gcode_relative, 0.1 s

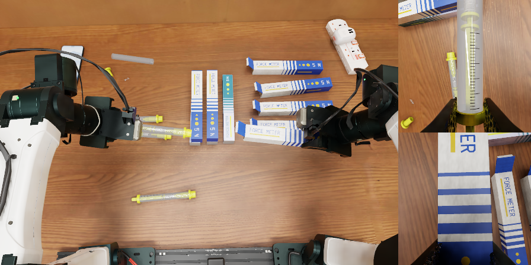R 270 -230 162, 10 47 -88, 99 -15 3, 32. L 302 203 205, 23 -38 -90, -94 14 -30, 21. Camera 68 26 801, 34 0 -94, -3 -100 -1

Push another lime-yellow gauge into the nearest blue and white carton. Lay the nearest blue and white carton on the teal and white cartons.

T1 G91 G1 X-3.0 Y8.9 Z0.3 A-0.1 B-0.1 C-1.3 S29.3
T2 G91 G1 X3.8 Y-4.7 Z0.1 A0.4 B-0.9 C-0.4 S0.0
